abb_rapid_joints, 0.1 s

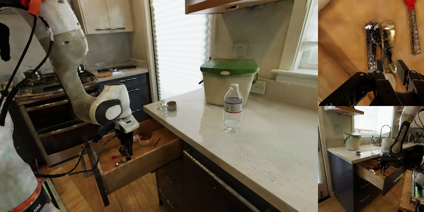R joints -8 6 11 -161 -10 168 64, 368 36 -110, 0 -1 -100, 78 62 -1, 29. Camera 77 -487 380, 64 65 -40, 69 -72 -8
MoveAbsJ [-7.6,6.0,11.2,-160.6,-9.8,167.5,64.1], vmax, fine, tool0;
g_MoveTo 28.7;

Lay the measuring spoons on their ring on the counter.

MoveAbsJ [-7.1,9.3,9.6,-159.7,-13.5,169.7,66.5], vmax, fine, tool0;
g_MoveTo 28.1;
